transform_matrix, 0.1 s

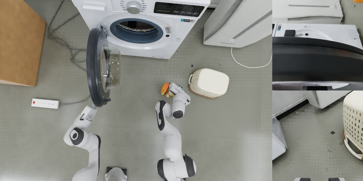R 787 -196 172, 76 -17 -62, -46 -82 -35, 18. L 597 389 427, 88 -48 -8, -6 4 -100, 0. Camera 595 139 1452, 10 1 -99, 10 -100 0
right matrix: 0.451 -0.464 0.762 0.787 -0.555 -0.815 -0.168 -0.196 0.699 -0.347 -0.625 0.172; gripper: 0.018
left matrix: -0.480 -0.064 0.875 0.597 -0.877 0.041 -0.478 0.389 -0.005 -0.997 -0.076 0.427; gripper: 0.000

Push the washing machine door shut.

right matrix: 0.469 -0.473 0.746 0.765 -0.567 -0.809 -0.155 -0.202 0.677 -0.350 -0.647 0.238; gripper: 0.006
left matrix: -0.480 -0.066 0.875 0.597 -0.877 0.040 -0.478 0.389 -0.003 -0.997 -0.077 0.427
